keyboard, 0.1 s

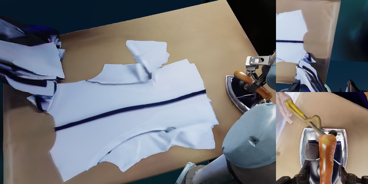R 484 849 399, 0 100 0, -77 0 -63, 59. L -459 529 98, -15 87 47, -95 1 -31, 88. Camera 955, 0 92 40, 100 0 0

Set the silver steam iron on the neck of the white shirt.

R> f3 x1
